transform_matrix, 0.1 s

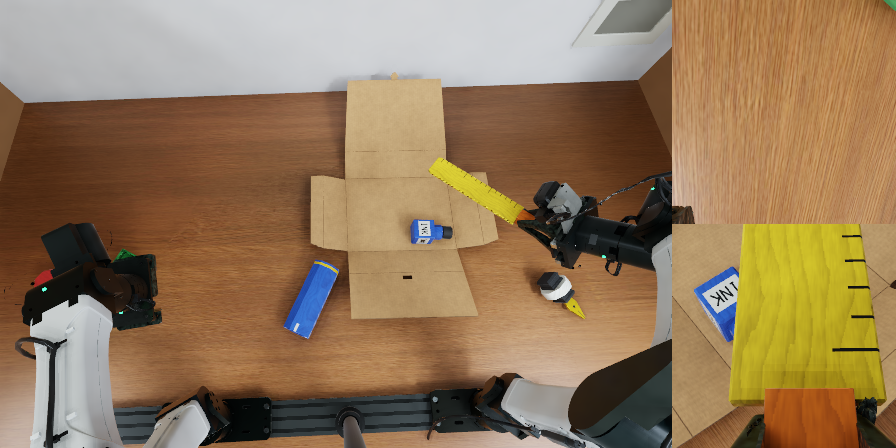R 301 -313 193, 53 59 -61, 75 -66 2, 20. L 225 353 114, 24 7 -97, 96 12 25, 69. Camera 68 20 797, 37 -1 -93, -4 -100 -1
right matrix: 0.394 0.753 0.527 0.301 0.473 -0.658 0.587 -0.313 0.788 0.018 -0.615 0.193; gripper: 0.020
left matrix: -0.134 0.960 0.244 0.225 0.990 0.121 0.066 0.353 0.034 0.251 -0.967 0.114; gripper: 0.069

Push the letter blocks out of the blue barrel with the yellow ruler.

right matrix: 0.396 0.752 0.527 0.301 0.471 -0.659 0.587 -0.313 0.788 0.016 -0.615 0.193; gripper: 0.016
left matrix: 0.187 0.946 0.265 0.215 0.973 -0.217 0.085 0.318 0.138 0.242 -0.960 0.109; gripper: 0.070
